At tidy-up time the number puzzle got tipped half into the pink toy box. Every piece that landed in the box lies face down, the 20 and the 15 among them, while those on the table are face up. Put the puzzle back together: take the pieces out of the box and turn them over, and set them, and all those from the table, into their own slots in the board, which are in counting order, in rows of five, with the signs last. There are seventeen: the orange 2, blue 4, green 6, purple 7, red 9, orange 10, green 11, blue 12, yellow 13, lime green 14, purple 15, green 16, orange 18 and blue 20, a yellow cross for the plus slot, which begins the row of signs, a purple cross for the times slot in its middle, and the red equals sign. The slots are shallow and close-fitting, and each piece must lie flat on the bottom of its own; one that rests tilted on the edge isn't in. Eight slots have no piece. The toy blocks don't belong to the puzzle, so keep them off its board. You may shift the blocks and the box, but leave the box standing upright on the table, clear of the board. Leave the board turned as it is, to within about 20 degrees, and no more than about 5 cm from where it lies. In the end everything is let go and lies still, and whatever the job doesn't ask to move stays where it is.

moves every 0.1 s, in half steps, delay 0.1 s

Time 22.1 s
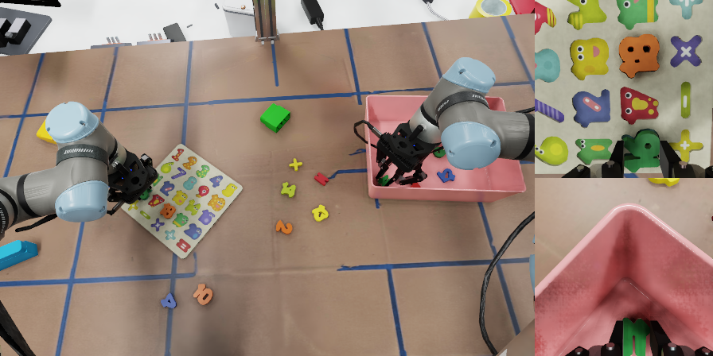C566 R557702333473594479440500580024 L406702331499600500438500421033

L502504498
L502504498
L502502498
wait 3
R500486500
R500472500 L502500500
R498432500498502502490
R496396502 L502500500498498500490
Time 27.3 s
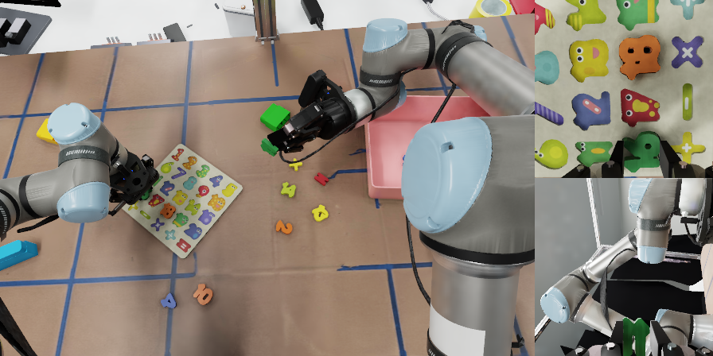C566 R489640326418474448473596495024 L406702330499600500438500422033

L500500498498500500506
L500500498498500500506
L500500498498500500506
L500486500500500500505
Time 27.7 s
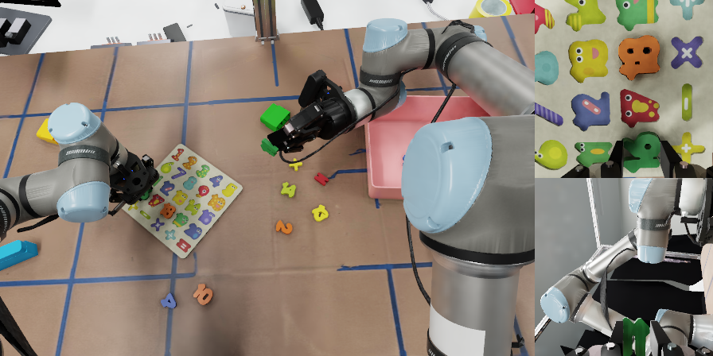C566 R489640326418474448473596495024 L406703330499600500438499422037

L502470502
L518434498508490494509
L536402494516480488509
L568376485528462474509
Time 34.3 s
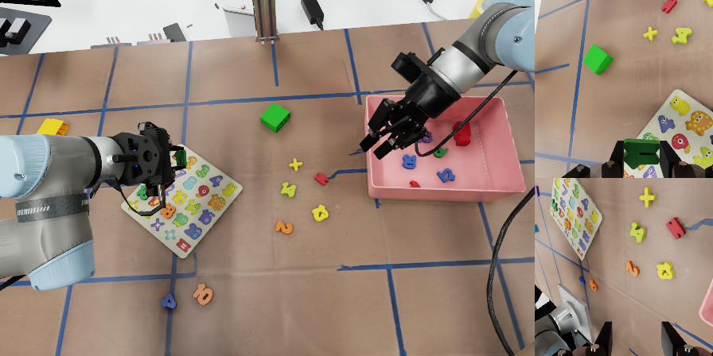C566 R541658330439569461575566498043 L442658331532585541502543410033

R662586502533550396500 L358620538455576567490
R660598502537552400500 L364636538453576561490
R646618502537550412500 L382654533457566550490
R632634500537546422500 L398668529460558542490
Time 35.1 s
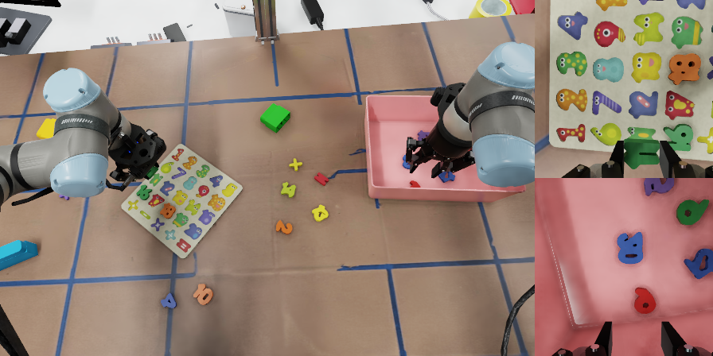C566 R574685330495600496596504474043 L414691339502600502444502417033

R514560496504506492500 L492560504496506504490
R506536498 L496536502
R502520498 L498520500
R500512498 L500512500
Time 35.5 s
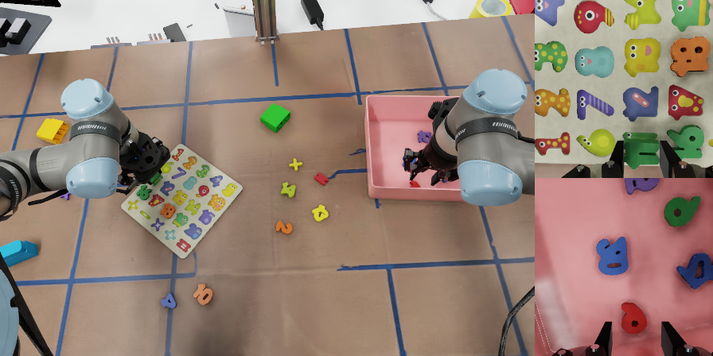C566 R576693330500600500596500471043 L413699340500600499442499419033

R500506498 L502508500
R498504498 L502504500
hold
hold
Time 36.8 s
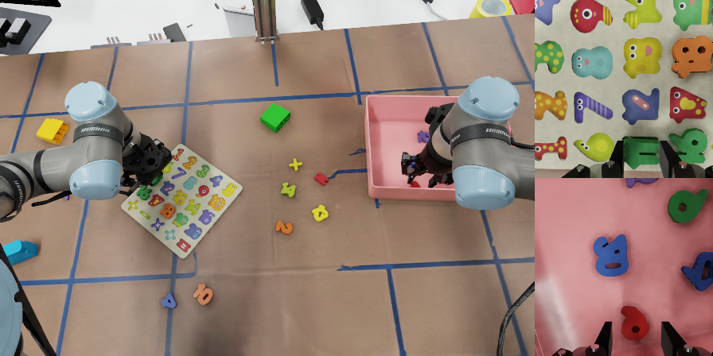C566 R576698330500600499596500471043 L413701339500600499441499419033

R500534500 L500506500
R500520500 L500506500
R500510500 L500504500
R500506500500500500460 L500504500
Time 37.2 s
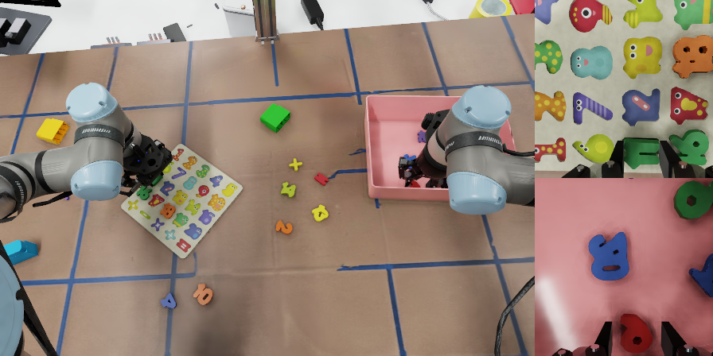C566 R576702330500600499596500471043 L413702339500600499441499419033

R500502500500500500460 L500504500
R500500500500500500460
L500504500
R500500500500500500464
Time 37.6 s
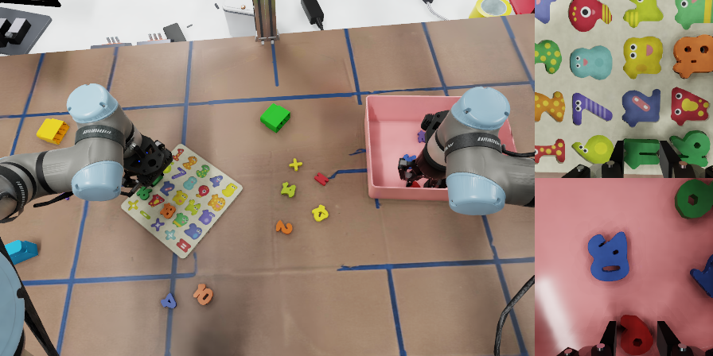C566 R576703330500600499596500471032 L413702339500600499441499419033

R500500500500500500473
R500500500500500500473
R500500500500500500473
R500488500 L500500500500500498514
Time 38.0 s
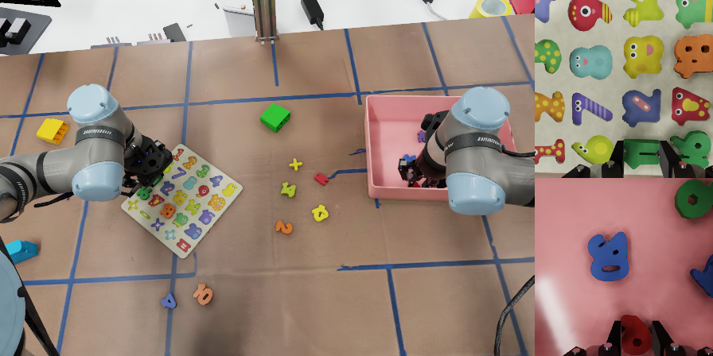C566 R576703330500600499596500471027 L413702339500600499441499419033

R500478500 L500500500500500498506
R494452500498500502490 L502500500500500498506
R488428502494502506490 L500500498500500500506
R458406504480506516490 L500486498500500500505
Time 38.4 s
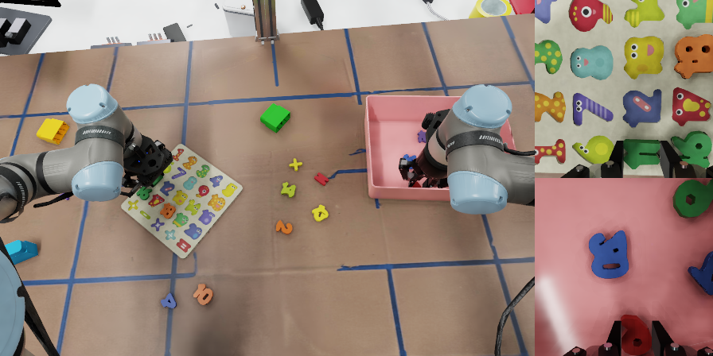C566 R576701329500600499596500471027 L413702339500600499441499419037

R430390505466510526490 L500474500
R402386505452514535490 L512440494506500496509
R382384505440516543490 L526408490512500490509
R368388504431518547490 L554378479526498480509
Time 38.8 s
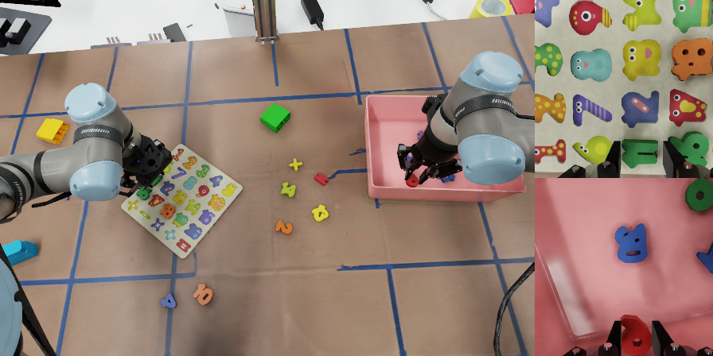C566 R569689330491599487594505467027 L413700339501600500441500419038

R360392502425518549490 L580362467538496470509
R354396504421518549490 L605354455550496463500
R352400504419518549490 L623352449559494455500
R352404506417516547490 L635356442563496451500
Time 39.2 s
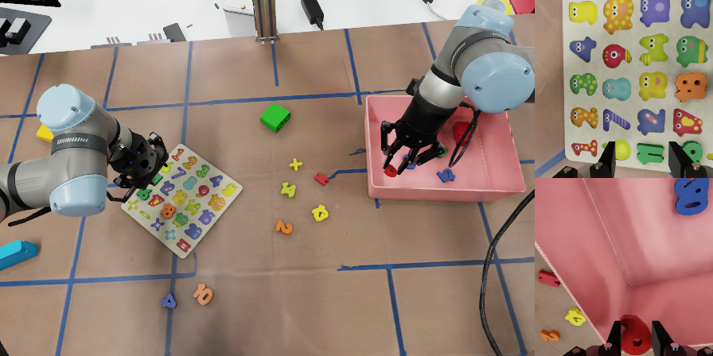C566 R553677330470586460590512458027 L422685336511598513443518419048

R350406506417516547490 L641362438567496447500
R350408506415514545490 L645366436567496445500
R350408506415514545490 L647370434569496445500
R350410506414512543490 L651372434569496443500
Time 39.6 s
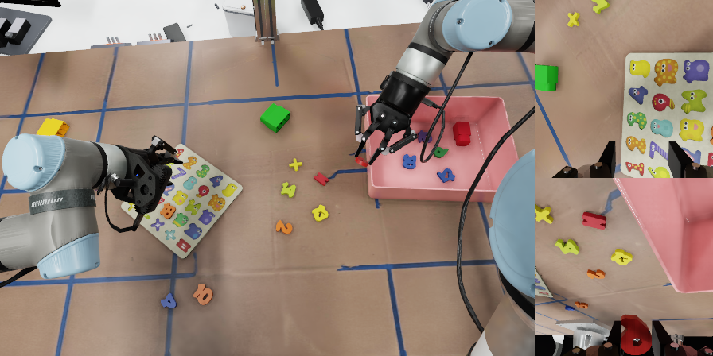C566 R535666331452560436585513448027 L439669329531587539453550427048

R350410504414510541490 L653372434569496443500
R348410502416508541490 L653376436567498443500
R346410498416506539490 L651380438565498445500
R350414492422504537490 L649390446561500447500
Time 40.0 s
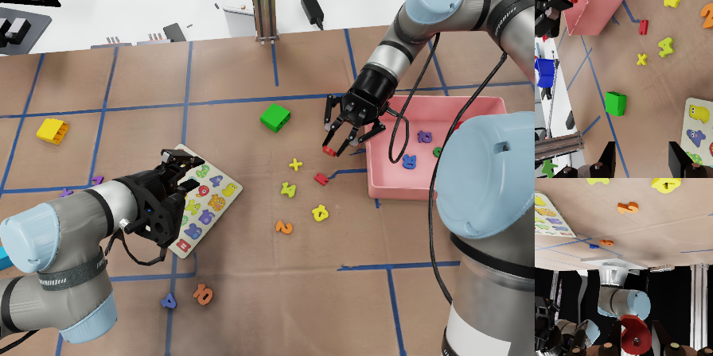C566 R517655330442524423581507441027 L457654322547562562469578445048

R354418486426502535490 L647398454559500449500
R372430479440502529490 L636416472550500457500
R386442471452500521490 L626432489542500462500
R414458471468502514490 L598456505530500474500
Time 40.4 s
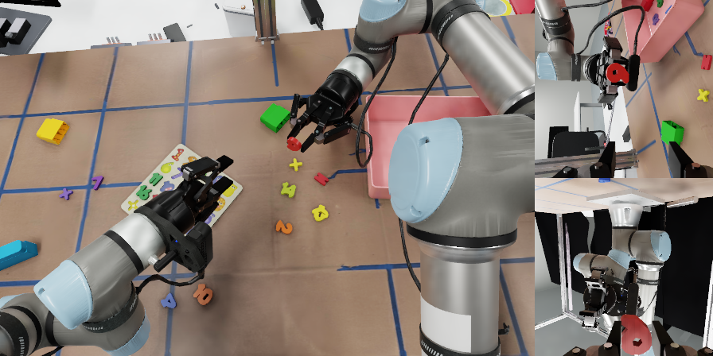C566 R500645329440491420580501440027 L474642317557535574487593466048

R438472471480502508490 L574474517520500482500
R462484480488502504490 L546486515510500490500
R478492486494500502490 L528494512506500494500
R488496492 L514496508
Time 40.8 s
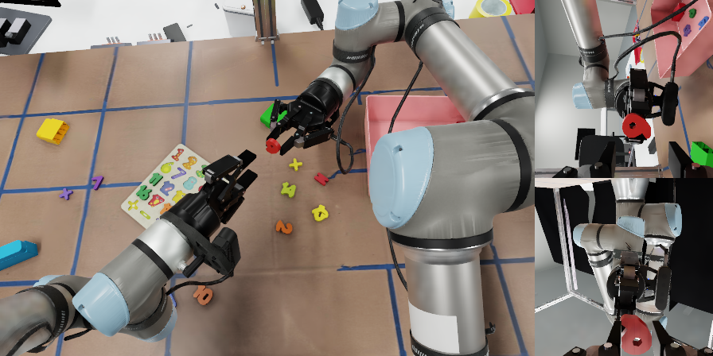C566 R492641325440480422580498440027 L484638318560522577496597476048

R494496496 L508498504
R496498500 L504498502
hold
hold
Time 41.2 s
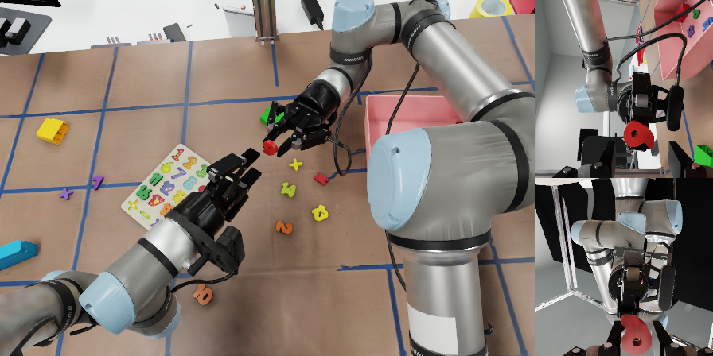C566 R491641324441479422580497440027 L485638319560521577497597476048

hold
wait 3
L510502514498500498500
L522506528496498496500
L530510538494498494500
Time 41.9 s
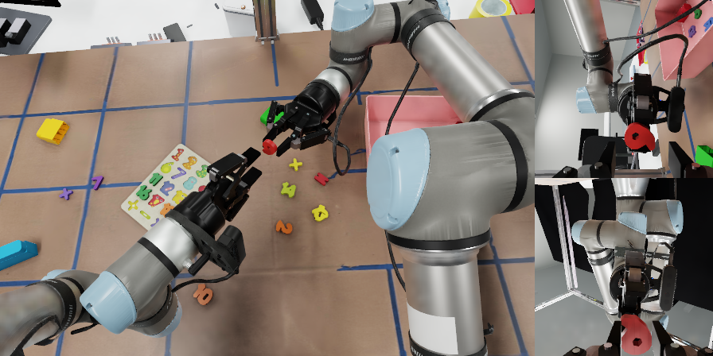C566 R490640325441479422580497440027 L486637319560520577497597477048

L533512544494498494500
L528510536496498496500
L520508526
L512506516
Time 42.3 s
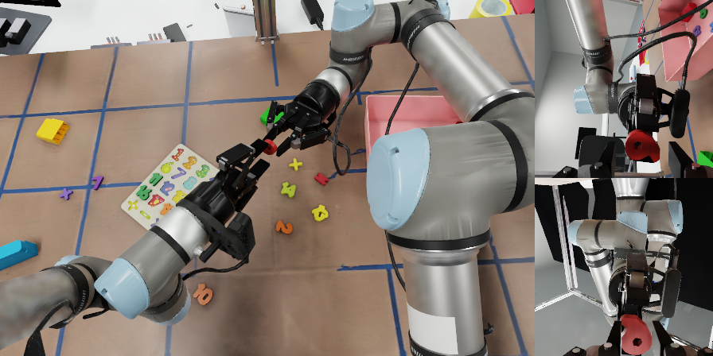C566 R490640325441479422580497440027 L489638324560521578499597475048

L506504508
L502502504500500500460
L502502502500500500460
L500502500500500500460
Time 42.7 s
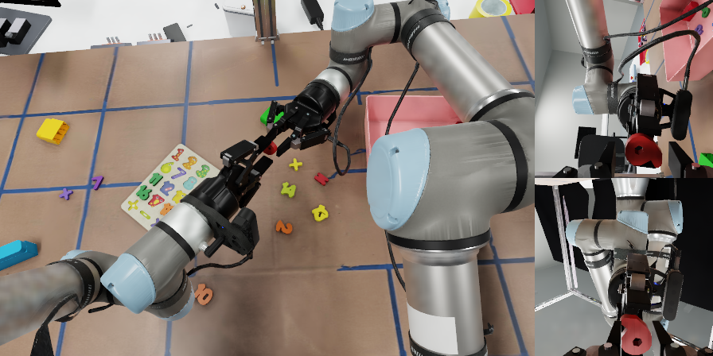C566 R490641325441479422580497440027 L490639325560521578500597475048

hold
L500500500500500500464
L500498500500500500467
L500498500500500500468
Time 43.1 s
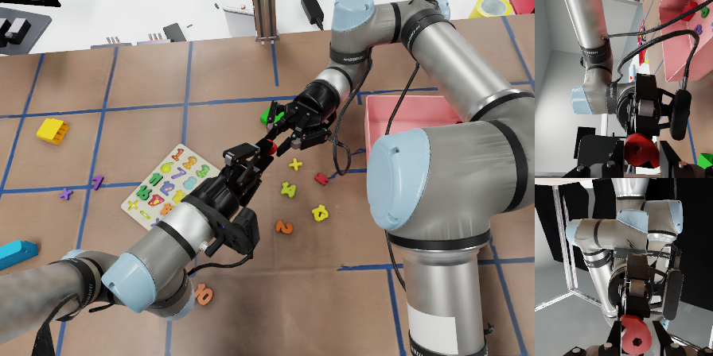C566 R490641325441479422580497440027 L490639326560521578500597474032

R500500500500500500514 L498498500500500500468
R500500500500500500507
R500500500500500500507 L498498498
R500500500500500500507
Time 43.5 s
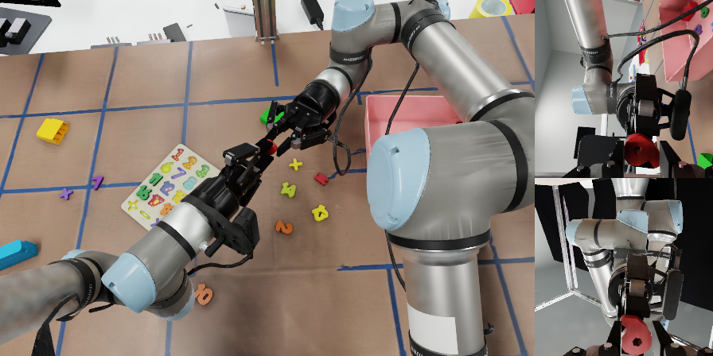C566 R490641325441479422580497440027 L490639326560521578500597474032

R510502510500500500507 L492496490
R518506522 L484494480
R554518539516502494512 L464502472490500504490
R585530553530502488512 L444508465478498510490
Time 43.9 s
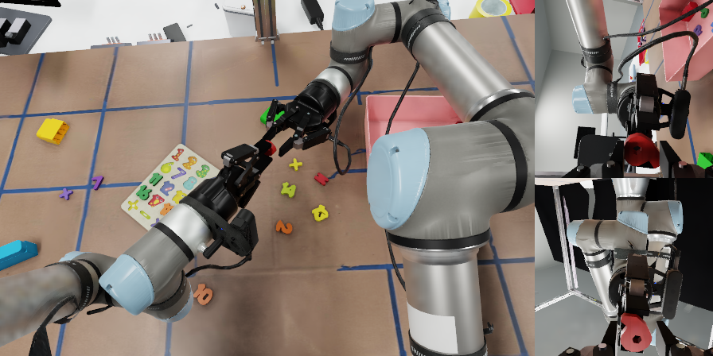C566 R491641326441479422580498440034 L489639325560521578500597474032

R621544557556502479512 L426526471462498518490
R649550560574500469512 L414540481448496523490
R667554554590498463507 L408554493438494529490
R677558552598496457500 L406564501430492533490
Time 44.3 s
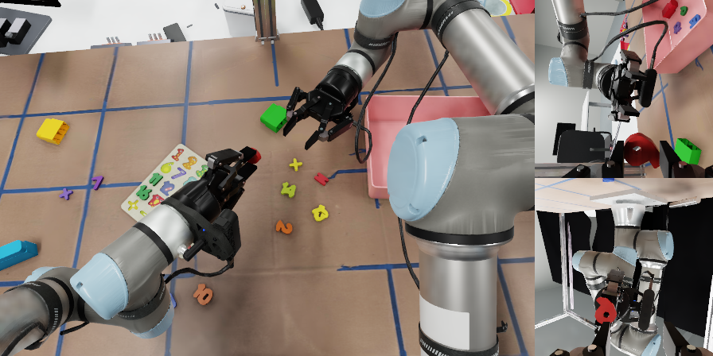C566 R504646332439499420580504439046 L481641322557535574494592461032

R681560546605494453500 L404574509422490537490
R682560544607490451500 L400578517418488541490
R682560542609488449500 L398586523411484545490
R682560540609484449500 L394592525407482549490
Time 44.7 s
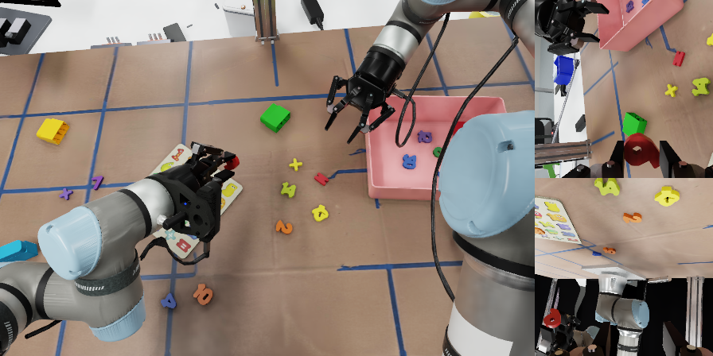C566 R525653337446542428583514446046 L470650324547564561484574435032

R682566538607480447500 L394606527407480551490
R682570538605478445500 L394618529409480553490
R680584536601476443500 L400640525415480553490
R676594536597476441500 L408656525421480551490
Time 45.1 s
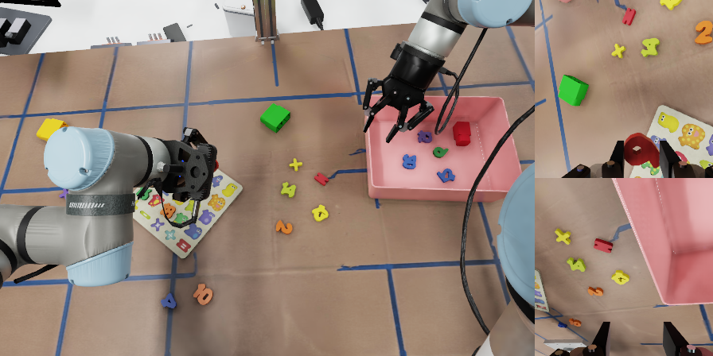C566 R547662341464580452590517460046 L457662328526590534479540411032

R662616532587476445500 L422668521436484543490
R650634528579478447500 L438678517448486537490
R618640521560482459500 L456666511464492526490
R590640515546486467500 L470654508476494518490
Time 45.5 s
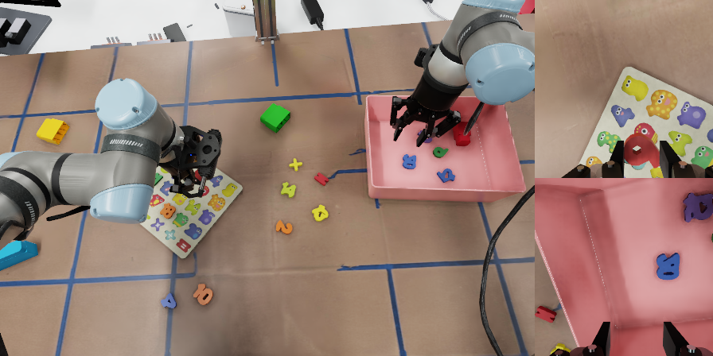C566 R566676346488598483596508474046 L447682330507599508481509402032

R558614509530492478500 L484620504486496510490
R536592504518496486500 L492592502492498506490
R520562500508498492500 L496560500
R510538500 L498536500
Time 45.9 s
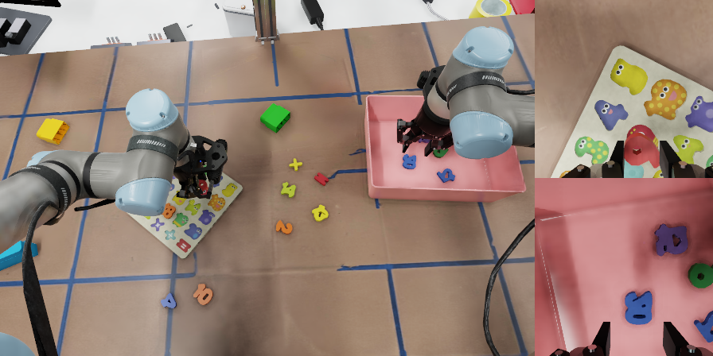C566 R574691347499600499598501479046 L444697331501600500483501401032

R506520498 L500522498
R504510500 L500512498
R502506500 L500508498
L502506498
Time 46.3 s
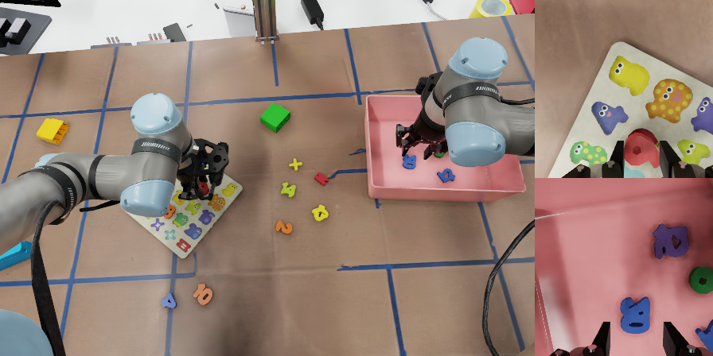C566 R575694347500600500598500479046 L444700331501600500483500401032

L502504498
hold
hold
hold
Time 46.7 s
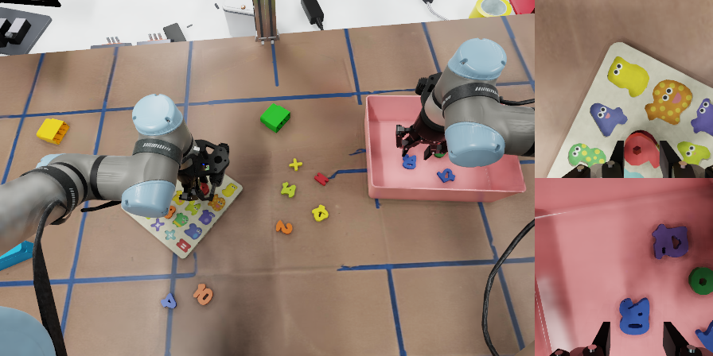C566 R575695347500600499598499479046 L444700331500600499483499401032

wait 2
R500518500 L498504498
R500536500 L498508494
R500550500 L498508494
R500558498 L498508496
R500546498 L498506498
R500534498 L498504500
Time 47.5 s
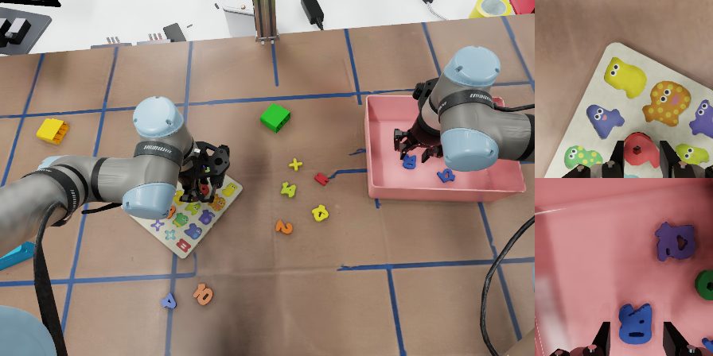C566 R575700347500600499598499479046 L444701330500600499483499402032

R500520500 L498504500
R500512500
R500506500500500500460 L498504500
R500502500500500500460
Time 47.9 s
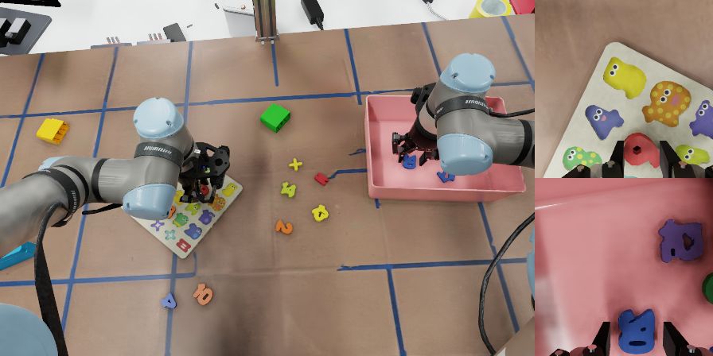C566 R575703347500600499598499479046 L444702330500600499483499402032

R500500500500500500460 L500504500
L500504500
R500500500500500500461 L500504500
R500500500500500500470
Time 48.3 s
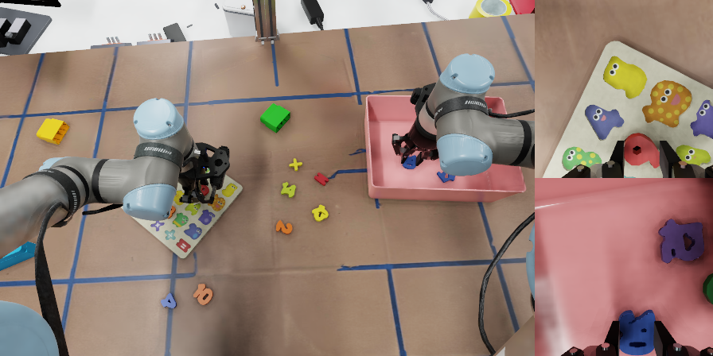C566 R575703347500600499598499479030 L444702330500600499483499402032

R500500500500500500470
R500500500500500500470
R500486500 L500500500500500500514
R500474500 L500500500500500500506
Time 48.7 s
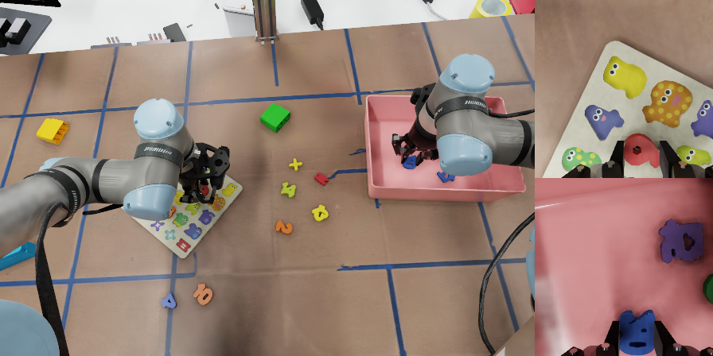C566 R575703347500600499598499479030 L444702330500600499483499402032

R488438496494494506490 L500500500500500500506
R476404498490490510490 L500500500500500500506
R444376491474478526490 L500486500500500500505
R414358487462468538490 L500472500
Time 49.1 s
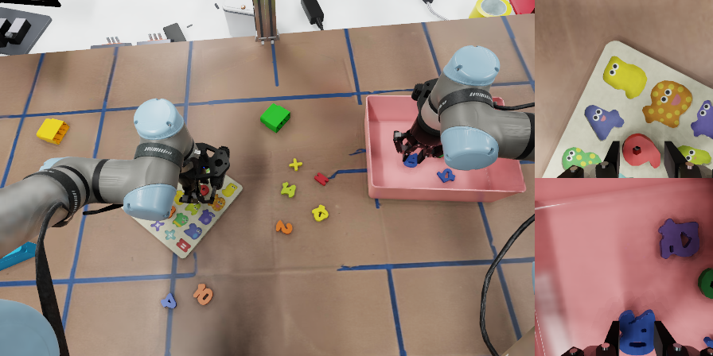C566 R575697347499600497598501481030 L444703330500600499483499402039

R386358481451458551490 L508436496508492494515
R366360476443452561490 L518400494516486488515
R352370472441448571490 L536368482530468472515
R346382470441448577490 L552348473540456460515
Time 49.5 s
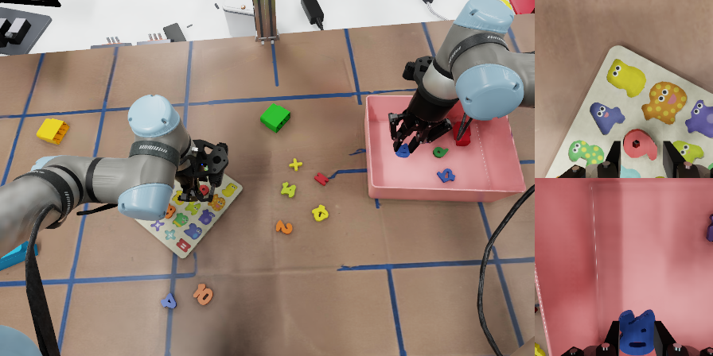C566 R563682345482596477598517496030 L445696330502600502485502401044

R342390470443450585490 L566342465551444447500
R340396472445452591490 L574340459555436435500
R338402472447456595490 L581346453555432425500
R338406474449462599490 L585350451555432417500
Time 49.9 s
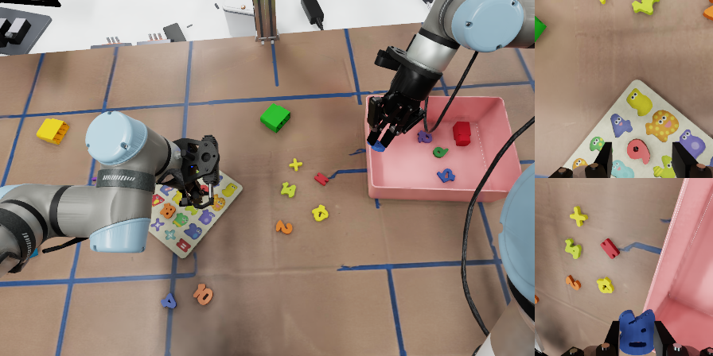C566 R544669341461576448586550508030 L452679326519595523510522403053

R338408474453468603490 L587354449551436409500
R338410472455472605490 L589358447549438403500
R336410470457480606490 L591360449543446396500
R336410468457484608490 L593364449541450394500
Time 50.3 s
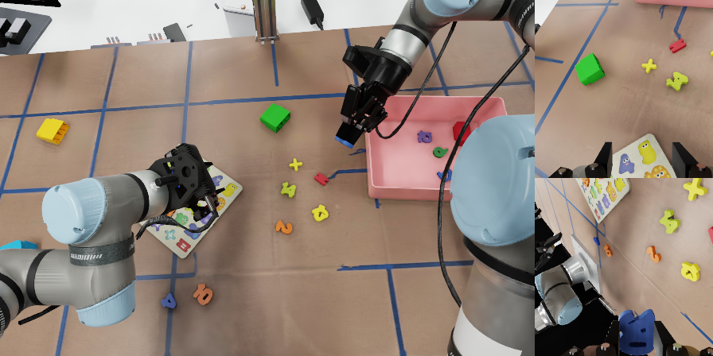C566 R525658337445542428556583506030 L463662321540576552546532417053

R336412464459492604490 L592372457535460394500
R338414460461496600490 L592380463531466396500
R353426454467502584490 L592400481527476408500
R369436450473504570490 L592420497523484420500
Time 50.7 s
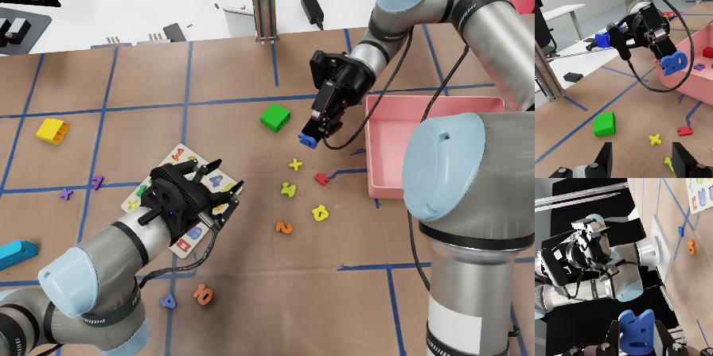C566 R506647333440503420516598491030 L473646317554544571572518433053

R399452455481504546490 L576448509515490444500
R424466459490504528490 L562470519510494464500
R452480471494504516490 L540484516506498480500
R470490482498502508490 L526492512502498490500
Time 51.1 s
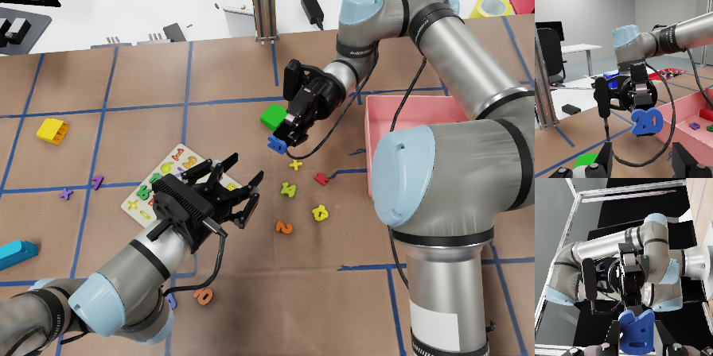C566 R493641327440482422493598483030 L483639318559524577579503438053

R484494488 L514496508
R490494494 L508498504
R494494496 L504498502
R496496498
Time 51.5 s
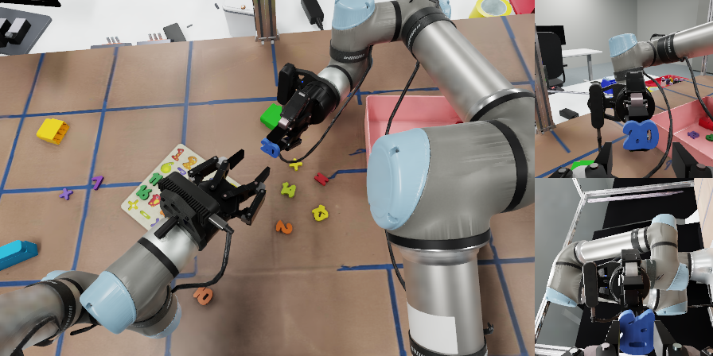C566 R490640325440480422490598482030 L485638319560521577579501439053

R496496500
hold
hold
hold
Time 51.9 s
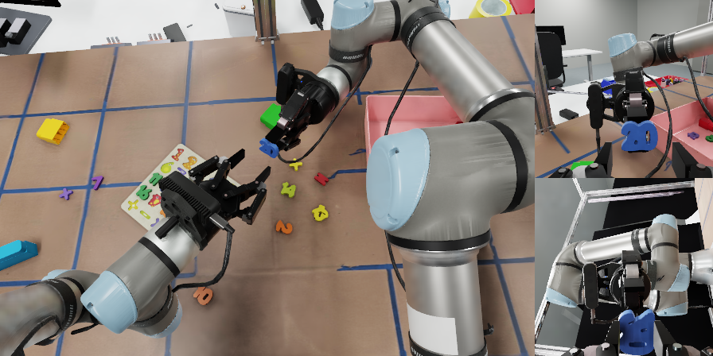C566 R490640325440479422490598482030 L485638319559521578579501439053

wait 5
L510502514500500498500
L520506528
L526508538500500496500
L530510542
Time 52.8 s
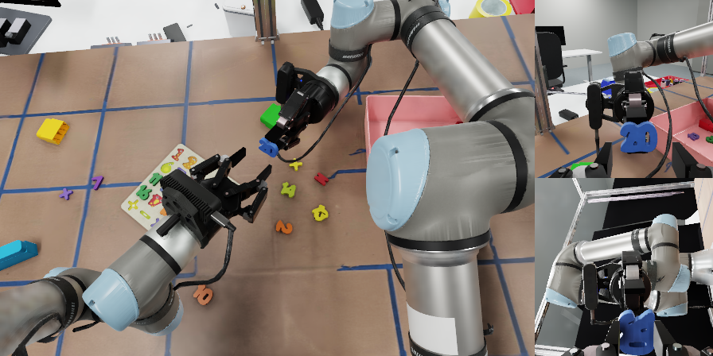C566 R489640325440480422490598482030 L486638321560521577579500439053

L526510534
L520508526
L512506516
L506504508
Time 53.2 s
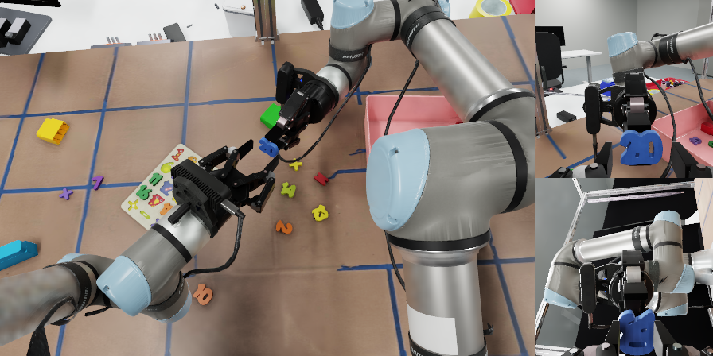C566 R489640325440480422490598482030 L489639325560520577579499439053

L504502504500500498460
L502502502500500500460
L500502500500500500460
L500502500
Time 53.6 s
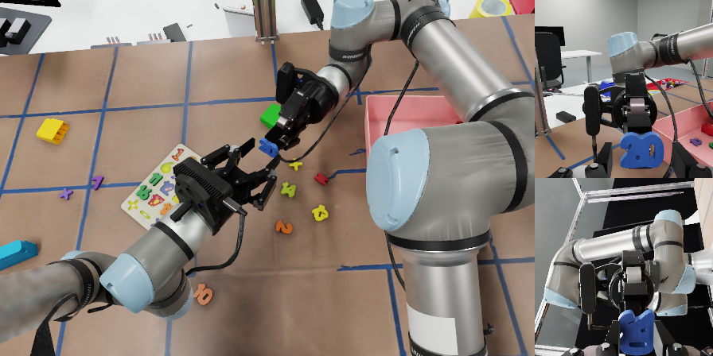C566 R489640325440480422490598482030 L490639325560520577579499439047

L500500500500500500460
L500500500500500500462
L500500500500500500462
R502500500500500500514 L500500500500500500462
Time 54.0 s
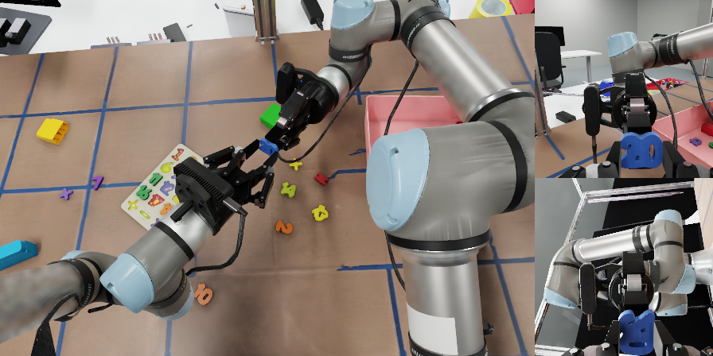C566 R489640325440480422490598482030 L490639325560520577579499439038

R502500500500500500507
R502500500500500500507
R502500500500500500507
R510502510500500500507 L492498492
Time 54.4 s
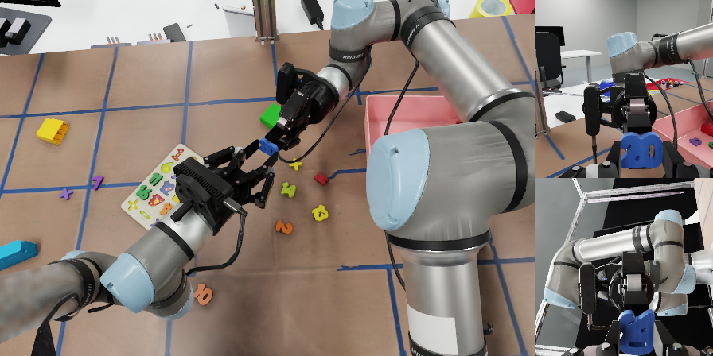C566 R490640325440480422490598482036 L490640325560520577579499439038

R518506522 L486496484
R552516539508500486510 L466500472492500506490
R585526553516500476510 L446502459486500512490
R625538559529500456510 L428518459472500522490
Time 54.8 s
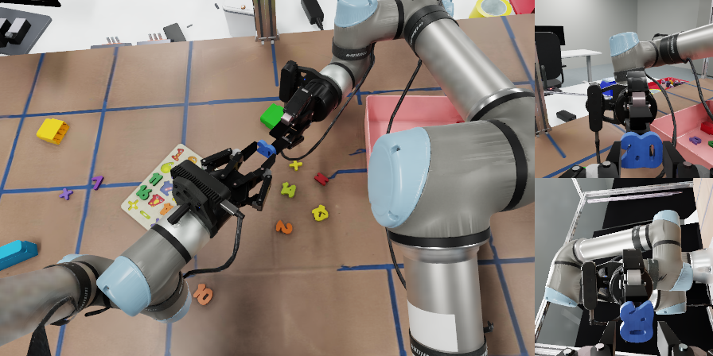C566 R491640327440480422490598482037 L489639324560520577579499439038

R657544562541500442510 L416532461462500530490
R679548558549502429506 L410544465454500535490
R691554556555504421500 L410552469448500539490
R697554552557508417500 L408560469442500541490
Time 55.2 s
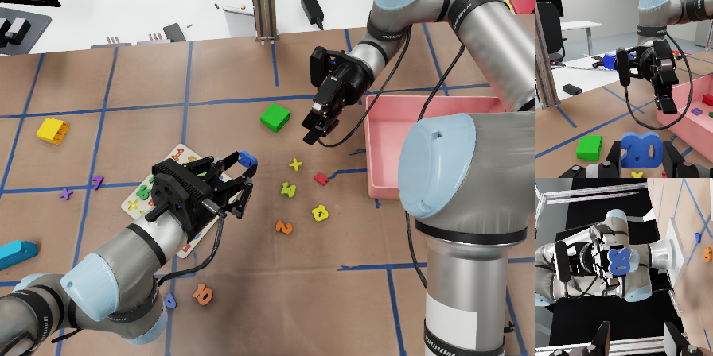C566 R507645333439501421508599494047 L480642320557535574579500439038

R699554550559512415500 L408564469439500545490
R701554548563516415500 L402570469433500549490
R701554548563518415500 L398576467429500553490
R701556546565522417500 L396586461425500557490
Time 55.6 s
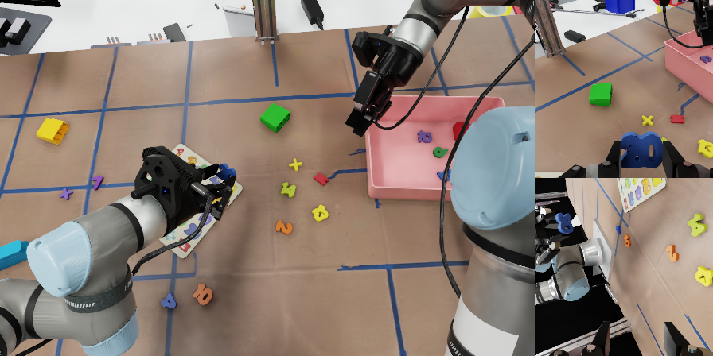C566 R534653340446545429546587520047 L468651317546565560580499440038

R702558544567524417500 L394594457423500559490
R700564544569526421500 L397606453423502557490
R700568544569528423500 L399618449425502557490
R696580542569530427500 L409636449431502551490
